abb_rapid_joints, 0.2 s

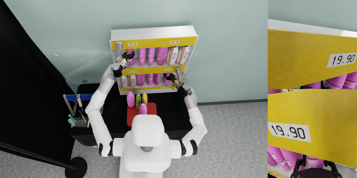R joints 44 38 -30 -71 51 23 12, 700 -241 281, 88 41 -22, 39 -91 -13, 44. L joints -84 29 47 -78 -93 42 36, 686 98 570, 92 -33 -21, -29 -94 18, 44. Camera -200 49 1364, 56 2 -83, 0 -100 -3
T_ROB_R: MoveAbsJ [43.7,37.6,-29.9,-71.3,51.4,22.9,12.2], vmax, fine, tool0;
T_ROB_R: g_MoveTo 44.1;
T_ROB_L: MoveAbsJ [-84.1,29.4,46.8,-77.9,-93.1,41.6,36.2], vmax, fine, tool0;
T_ROB_L: g_MoveTo 44.1;

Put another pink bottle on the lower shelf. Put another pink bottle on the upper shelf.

T_ROB_R: MoveAbsJ [40.1,34.6,-31.3,-69.8,46.3,11.4,8.5], vmax, fine, tool0;
T_ROB_R: g_MoveTo 21.9;
T_ROB_L: MoveAbsJ [-82.2,28.7,51.3,-80.4,-84.1,35.1,36.1], vmax, fine, tool0;
T_ROB_L: g_MoveTo 22.4;
